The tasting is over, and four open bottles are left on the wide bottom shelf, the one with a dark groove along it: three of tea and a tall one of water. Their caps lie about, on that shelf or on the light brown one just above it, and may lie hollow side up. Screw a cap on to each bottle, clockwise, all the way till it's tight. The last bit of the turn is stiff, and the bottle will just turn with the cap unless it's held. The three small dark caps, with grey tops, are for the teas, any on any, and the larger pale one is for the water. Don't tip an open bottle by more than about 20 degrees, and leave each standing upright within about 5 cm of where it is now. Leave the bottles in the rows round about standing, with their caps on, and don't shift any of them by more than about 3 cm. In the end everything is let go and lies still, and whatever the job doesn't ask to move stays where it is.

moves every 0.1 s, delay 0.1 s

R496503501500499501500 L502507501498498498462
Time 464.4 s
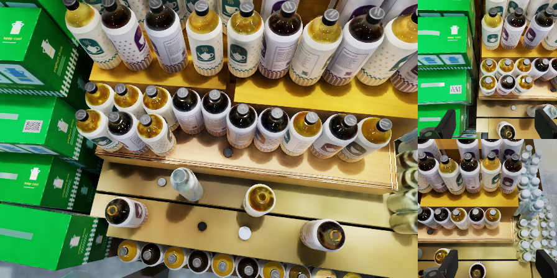C571 R585562265507587548599499487087 L401567289507588546599498488088

R493506502500498501500 L503515501497495497462
R483513503499495503500 L509534502492489493462
R477517504498493504500 L512547502489484490477
R469523505498492506500 L517562502485479488492
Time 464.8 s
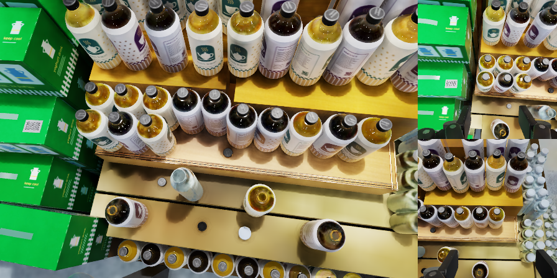C571 R580566265502588548600502492087 L404577290509591540599490501049

R467525506498491506500 L517567502485476489500
R465527506498490506500 L520572501484474491500
R465527506498490506500 L519571501484474493500
R465528506498490506500 L519571500485474495500
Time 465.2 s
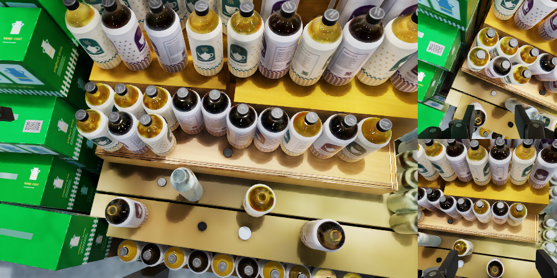C571 R568575267490589545599509504087 L411602291511596524592481535049

R464527505498490506500 L519570500486473496500
R465527505498490505500 L520570499487471498500
R464527504498490505500 L520570498487471499500
R464528504498490505500 L519570497488470501500
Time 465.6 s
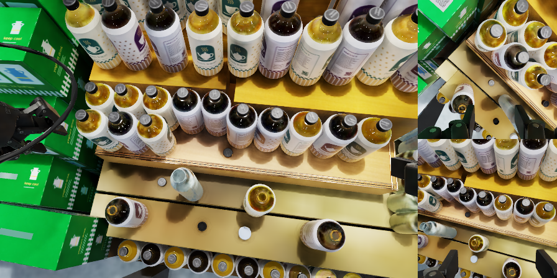C571 R555585269479589541597516515087 L418628290508599511572487568049

R464527504498490505500 L519570497490470502500
R464528504499489505500 L520570496491469503500
R464528503499489505500 L520570495492468503500
R463528502499489505500 L520570495493467504500
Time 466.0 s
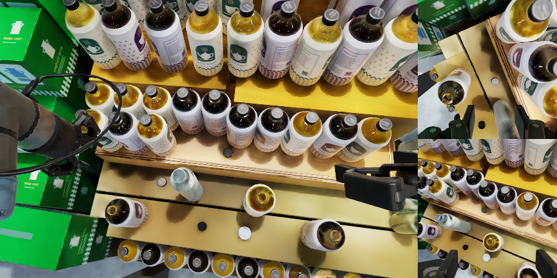C571 R542596270468588536593523528087 L425653289503600501541498591049

R463527502499489504500 L520570495495466504500
R463528502500488504500 L520571495496465505500
R463528501501488504500 L519570495497463505500
R463528500501488504500 L519570496498462504500
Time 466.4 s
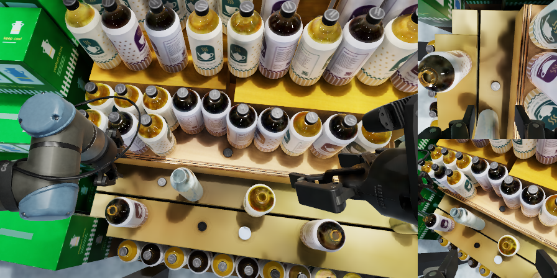C571 R529606271458586530587528541087 L432679288498600496497504600049

R463528500501488503500 L519570496499461504500
R464528500501488503500 L518571499500459503500
R464527499501488503500 L517571502501458503500
R468524499502489503500 L514563505502462502500
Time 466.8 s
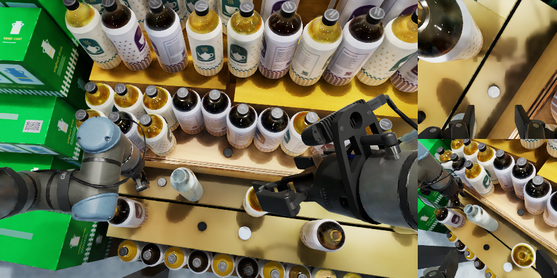C571 R516616271451583524578531554087 L439705288497600494447503585049

R472521499502490502500 L513556505503467501500
R481515499502493502500 L509538504502477501500
R487510499501495501500 L506527502501484501500
R494504499 L503511501500494500500
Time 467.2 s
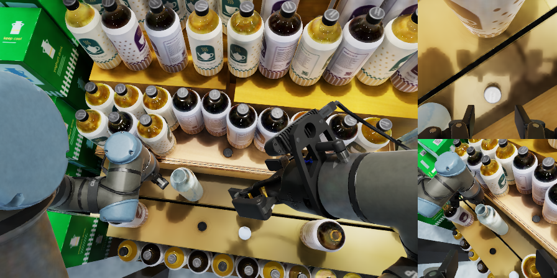C571 R508622271446582521572531562087 L443721289497600495422500563049

R497501500 L501505501
hold
hold
hold
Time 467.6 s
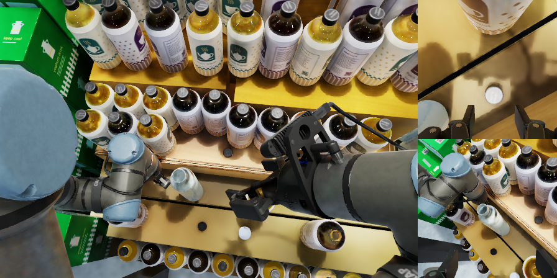C571 R507622271446582521571531563087 L443722289497600495421501561049

R496502500501499500500 L500505500
R493505500501497500500 L499509500
R486511499503493501500 L499522500
R481516498504490501500 L498530500
R478517498504490501500 L499531500
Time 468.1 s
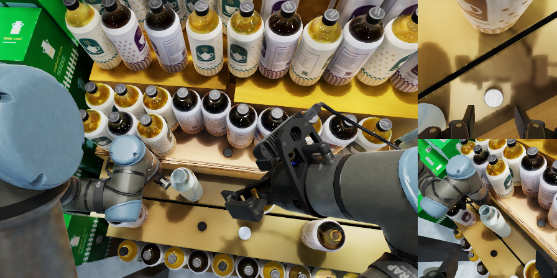C571 R503625270444580520566530569087 L443729289497600495421501561049

R481516498504491501500 L499524500
R484513498503492501500 L500516500
R486512498503493501500 L499513500
R488509498502494501500 L499510500
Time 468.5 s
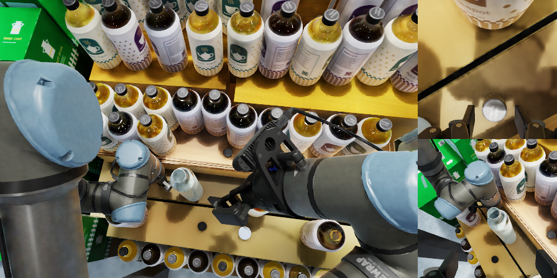C571 R497630270441579517558527576087 L442735289497600495421501561049

R490508499503495501500 L500509500
R493506498502496500500 L500506500
R494505499 L500505500
R497503499 L500503500500500500460
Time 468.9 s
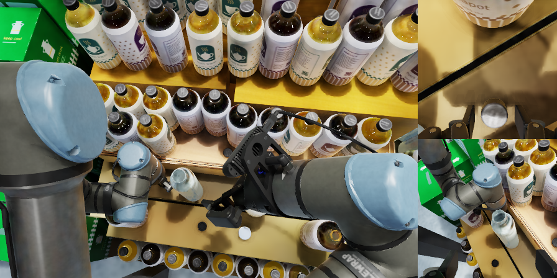C571 R494632269440578516554525580087 L442738289497600495421501561049

R499502500 L500502500500500500460
L500501501501500500460
L500501500500500500466
R497503500501498500500 L500498500500500500470
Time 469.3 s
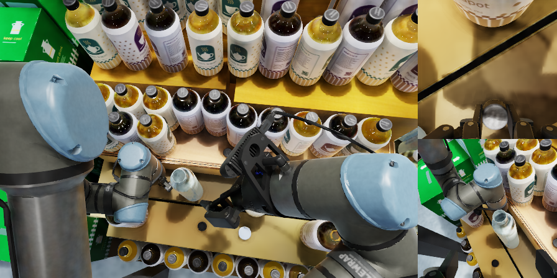C571 R493633269440578516554525580087 L442738289497600496421500561030

R493506499502496501500 L500495499499500500470
R484512498505492501500 L500487500500500500470
R478517497506489501500 L500481501
R463530495512482502500 L496466498501501501490
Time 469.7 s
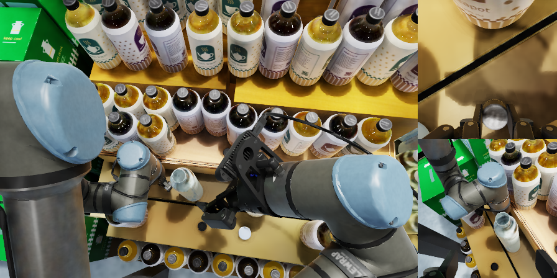C571 R489636269438577515547522586087 L442735289497600495421501561030

R451539494516476503500 L491455495500503501490
R442546491520472504500 L484446493500509500490
R442546491521473504500 L481446493499513499490
R442547490522476505500 L478448491500520498490
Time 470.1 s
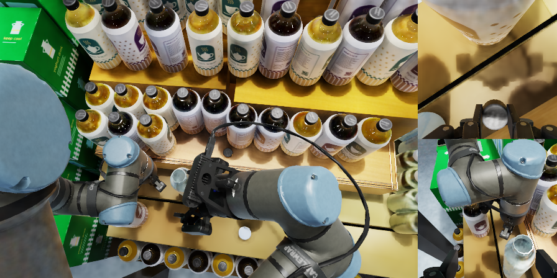C571 R467653266429570511513498599087 L437715285497600495429501570030

R442547490522478506500 L478449491500524498490
R443548491517484509500 L477451490501528497490
R444549492513489511500 L478452490501528498490
R446551492502499514500 L479455487502522499490
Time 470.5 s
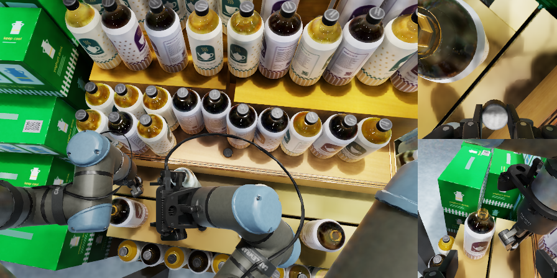C571 R446671263419558510496478597087 L429697281498600496456503590030

R447552493494505517500 L481456486503517500490
R454549495486510519500 L485462485503508501490
R459544496484510519500 L488467486503503501490
R473531497487508515500 L493478489
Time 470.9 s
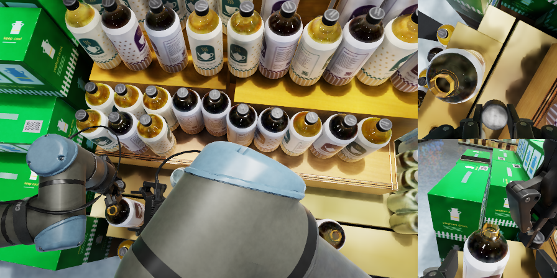C571 R431686261410542511508491599087 L424685277497600499466500594030

R482521498491505511500 L495485493502499501490
R494509499496502505500 L498494497
R497504499 L499498499
hold
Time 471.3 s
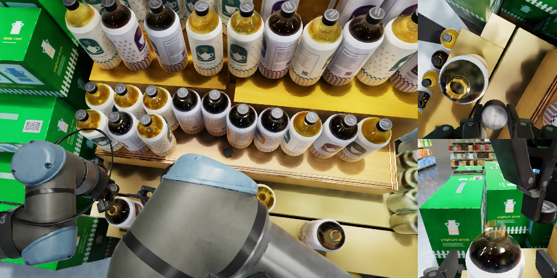C571 R427691261407534512513500599087 L423681275497600500465498594030

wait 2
R496503501 L500498496500499500490
R492505501 L499497492500498500490
R481511503 L498493481499495500490
R474515504 L498491475499493501490
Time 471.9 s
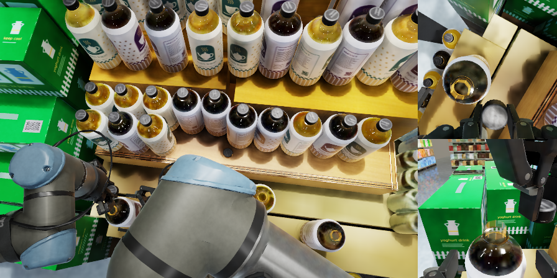C571 R424693261407534512513500599087 L422681272497600500463499593030

R477519504 L498492476499493501490
R486519502 L498495483499495501490
R494520500 L498497488499497500490
R496520500 L499497490499497500490
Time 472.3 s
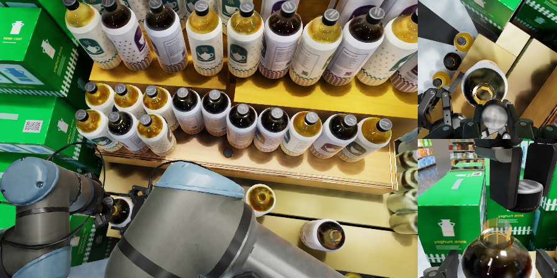C571 R417700262407534512513500599087 L422678264496600498456500590030

R498518500 L499498493
R499514500 L500499494
R499510500 L499499495500499500490
R499509500 L500499496
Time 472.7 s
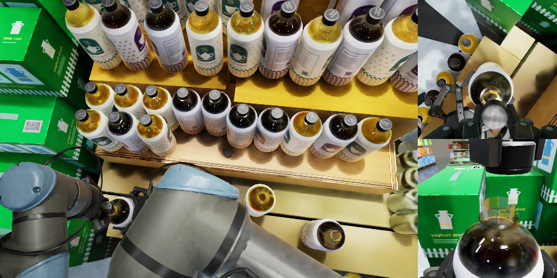C571 R417705262407534512513500599087 L422678262496600498455500589030

R499505500500500500460
R500503499500500500460
R500501499500500500460
R500501500500500500460
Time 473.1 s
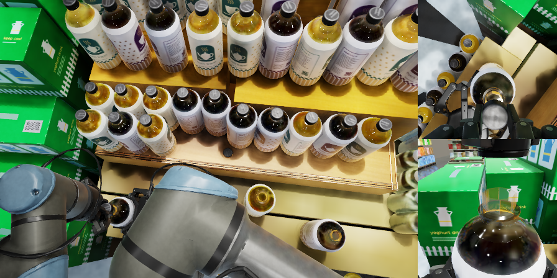C571 R416706262407534512513500599080 L422678261496600497454500589030

R500497500500500500460
R500494500500500500460
R500491500
R499488501
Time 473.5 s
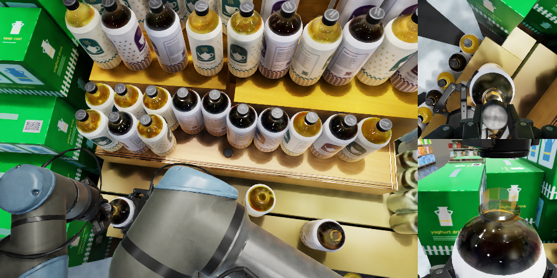C571 R417705262407535512513500599080 L422678261496600498454500589030

R499491501
R499494501
R499496500
R499496500
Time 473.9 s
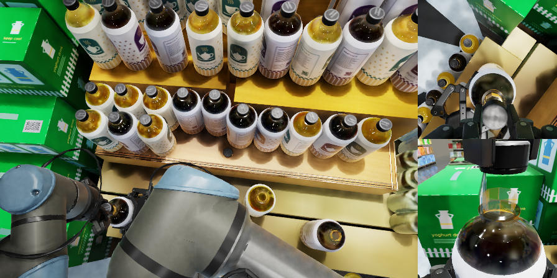C571 R417703262407535512513500599080 L422678261496600498454500589030

R499496501
R499497501
R499498500
hold
hold
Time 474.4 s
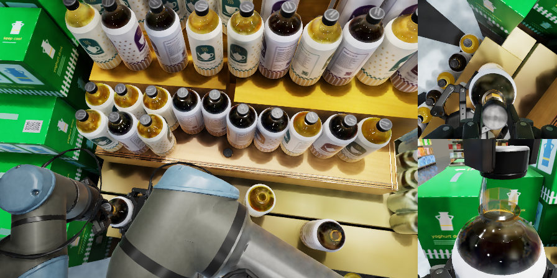C571 R417703262407534512513500599080 L422678261496600498454500589030

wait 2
L498505500
L497511499
L497512499
L499510500
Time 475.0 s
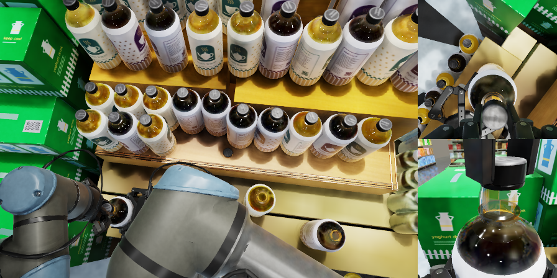C571 R417703262407534512513500599080 L421680261496600498455500589030

L500507501
L500507500
L499504500
L499503500
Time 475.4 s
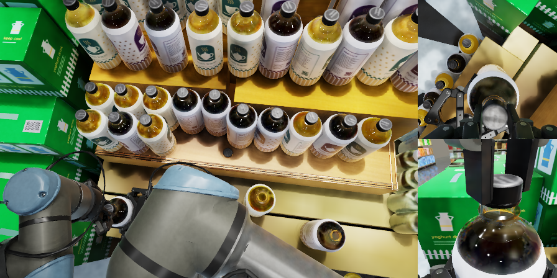C571 R417703262407534512513500599080 L421683261496600498454500589030

L499502500500518500490
L500502500500537500490
L500501500500521500490
L500501499500490500490
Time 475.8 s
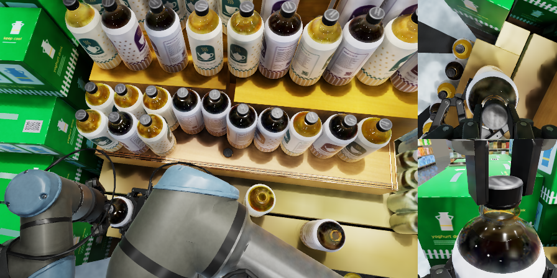C571 R417703262407534512513500599079 L421683261495600499483500598030

L500502499500476500490
L500503500500485500490
L500503501500497500490
L500502500500502500490
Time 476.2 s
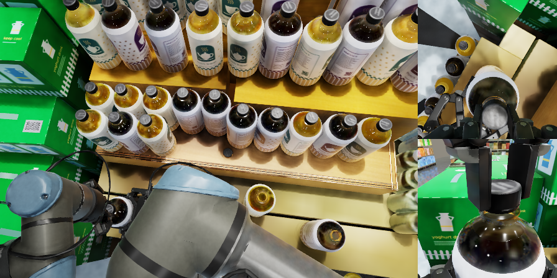C571 R417703262407534512513500599079 L421684261495600498461500592030

L500501501500516500490
L500501501500526500490
L500501501500536500490
L500500501500538500490
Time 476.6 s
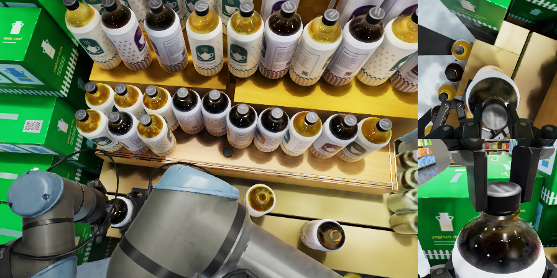C571 R417703262407534512513500599079 L421684261495600500488500599030

L500500501500541500490
L500500501500542500490
L500500501500544500490
L500500501500544500490
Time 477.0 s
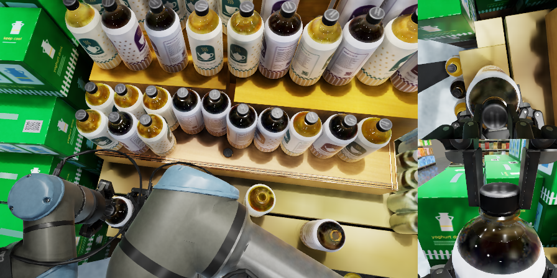C571 R416703262407534512513500599079 L421684261495600502541500591030

L500500501500527500490
L500500501501511500490
hold
hold
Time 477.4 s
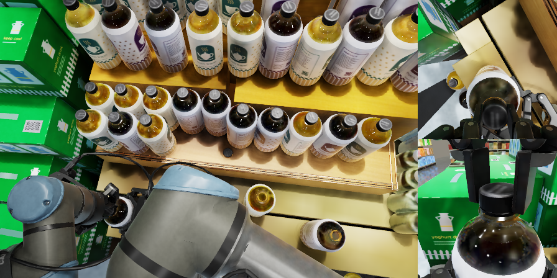C571 R416703262407534512513500599079 L421684261496600503561500579030

hold
hold
L500501501500507500490
L500502501500514500490
L500501501500527500490
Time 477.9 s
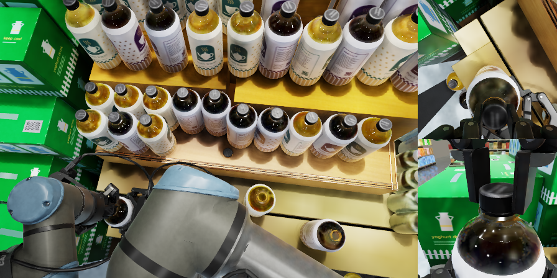C571 R417703262407534512513500599079 L421684261496600504567500574030

L500501500500535500490
L500500500500544500490
L500500500500547500490
L500500500500550500490
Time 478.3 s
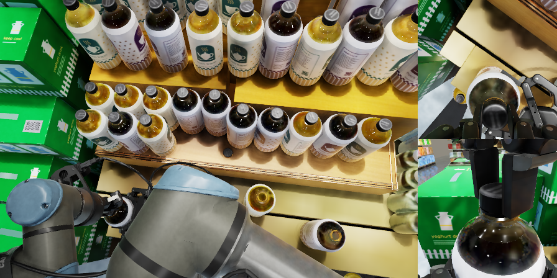C571 R417703262407534512513500599079 L421685262498600505595500532031

L500500500500551500490
L500500500500551500490
L500500499500551500490
L499500499500552500490
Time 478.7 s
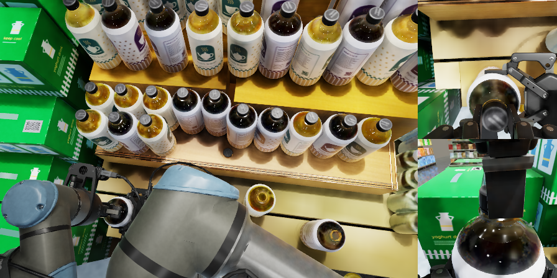C571 R416703262407534512513500599079 L421684262502600505595500468031

L499500499500553501490
L499500499500534501490
L500500500500514500490
hold
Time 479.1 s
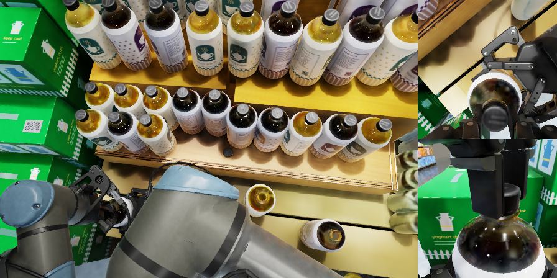C571 R416703262407534512513500599079 L421684262504600504570500429030

hold
hold
hold
L500500500500500500519
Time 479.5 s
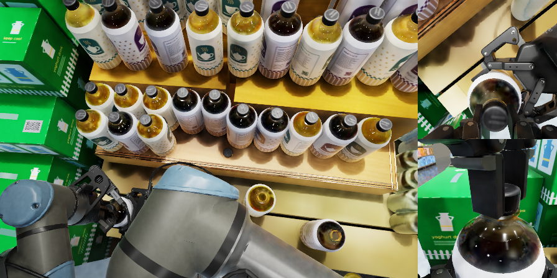C571 R416703262407534512513500599079 L421685262504600504571500429030

L500499500500500500519
R500501501 L500497500500500500519
R500502501 L499496500500500501515
R500505500 L499491501
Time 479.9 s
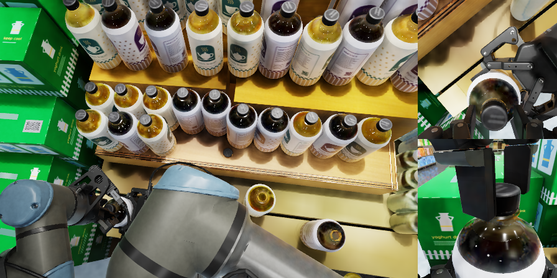C571 R416703262407534512513500599079 L421683261504600504571500429049

R501507500 L499488501
R501507500500500500514 L500483501
R500506500500500500508 L500482500
R500504500500500500508 L500480500
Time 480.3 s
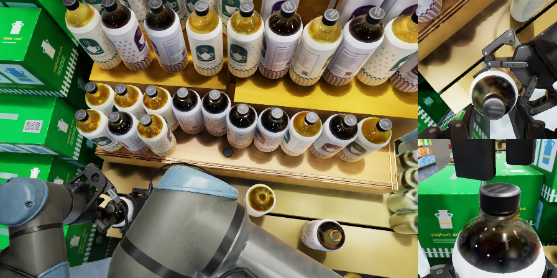C571 R416705262407534512513500599084 L421678262504600504571500429049

R501503500500500500506 L500480500
R502495500 L502484501500502499500
R503486500 L504488502499503497500
R504476500 L506492503499504496500
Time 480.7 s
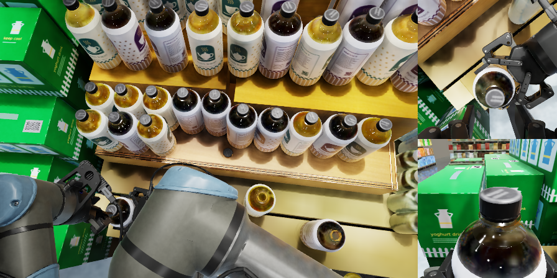C571 R417703262407534512513500599087 L422673262505600503569499428049

R504474499 L506493503499504496500
R519474497 L510496505499507493500
R534475496 L514497506498509490500
R554485490514494490473 L522500510498514484538
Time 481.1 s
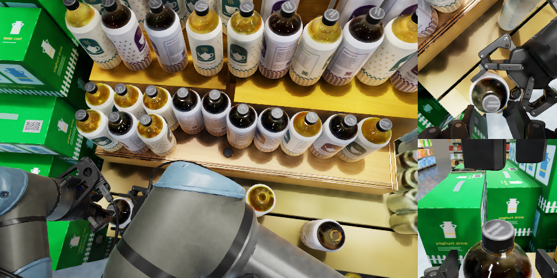C571 R423693261407534512513500599087 L426671263514599501563492423049

R561494485528488482473 L528502511498517480538
R568510482536481472473 L533505514500519475537
R568518484533480469490 L534506514502519474526
R568526486524481467500 L534507514504517473514
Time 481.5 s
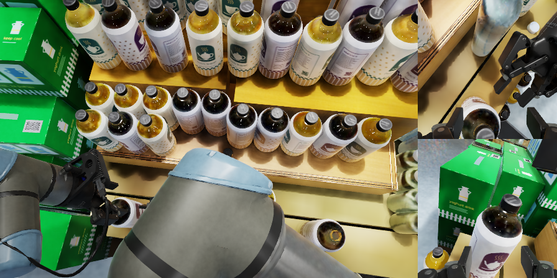C571 R446695256418556512488463592060 L437672268541591494539476411085

R567528488517484469500 L533506513505516473500
R567531490509487470500 L532506512507513473500
R568532491506489470500 L531506512508511473500
R569531492502491470500 L531505512510508473500
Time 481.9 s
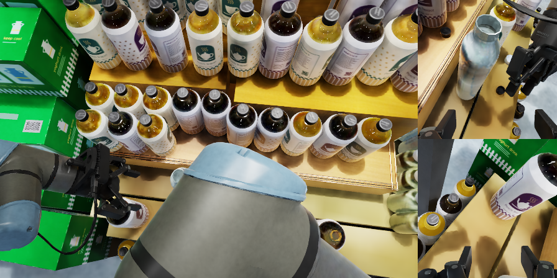C571 R471706252443581510456459580060 L449674273568572491514475404087

R569530492501491471500 L530505513511507473500
R570529492499491471500 L529504512513504473500
R569529491498491471500 L528504512513501474500
R563524492497492474500 L525503511513498477500
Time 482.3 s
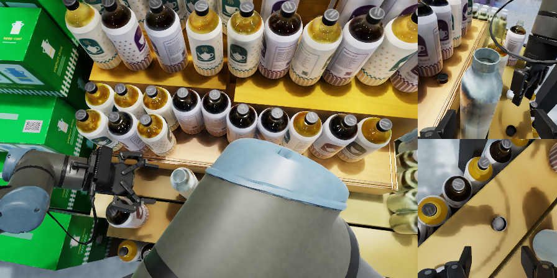C571 R496717249476597505435480573060 L460675277589546496502488401087

R555521493496492477500 L522503510511497481500
R539513495497494484500 L515503506508497487500
R527509497498496489500 L510502504505498492500
R512503498499499495500 L504501501502499497500
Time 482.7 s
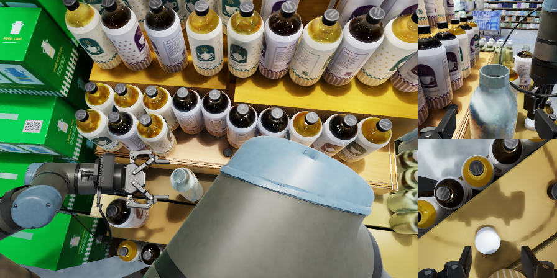C571 R511722247498600501427498568060 L466676280596528504504499400087

R506502499
hold
hold
hold
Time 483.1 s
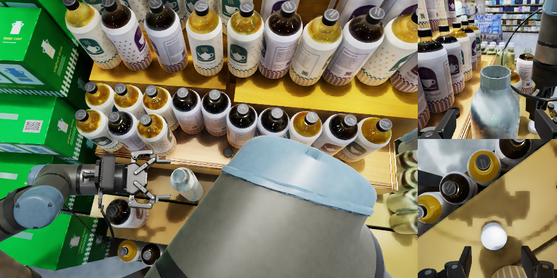C571 R513723247500600500427500568060 L466676280596528504504500400087

hold
R501504500 L504503500
R500509500 L508506500
R500521501 L519511501
R501530501 L526514500
R501531501 L524515500
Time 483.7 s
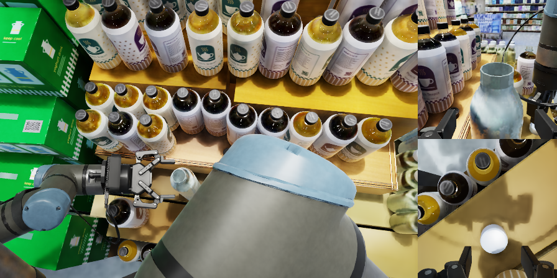C571 R513729247500600500427500568060 L472680281596528504504500400087

R501526500 L515514499
R501518500 L507511500
R501514499 L504509500
R501509499 L502506501
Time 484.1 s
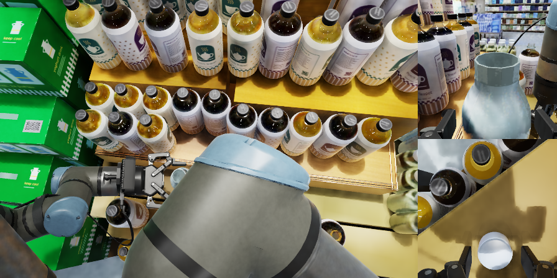C571 R513737247500600500427500568060 L476684281596528504504500400087

R501507499 L502505500
R500504499500500500460 L501503500501500500460
R500502500500500500460 L501501500501500500460
R500501500500500500460 L500500500500500500460
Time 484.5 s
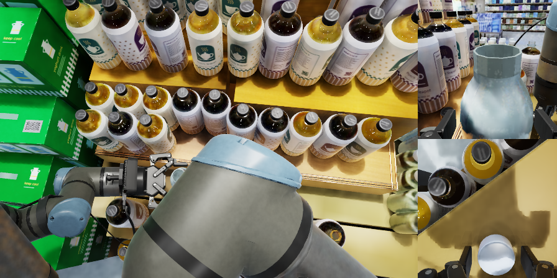C571 R513738247500600500427500568041 L476685281596528504504500400067

R500501500500500500460 L501500500500500500460
R500496499500500500460 L500500500500500500460
R500492499500500500460 L500499500500500500460
R497476502500500500460 L500498500500500500460
